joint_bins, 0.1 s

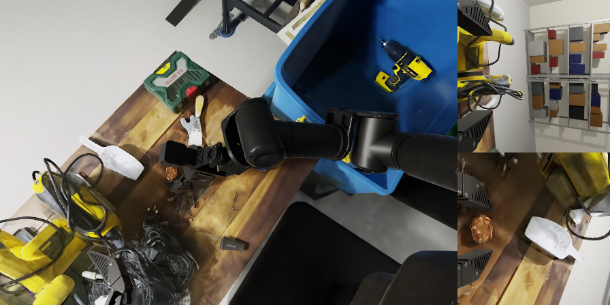R joints -25 -20 33 -105 -45 67 -17, 521 -25 16, 54 35 -77, 54 -84 0, 64. L joints 6 8 14 -156 12 70 -11, 482 234 269, 95 -15 -28, -15 -99 0, 108. Camera 282 27 764, 18 -25 -95, -82 -58 0

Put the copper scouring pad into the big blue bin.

128 128 129 129 129 126 129 149 128 128 128 128 128 128 128 255
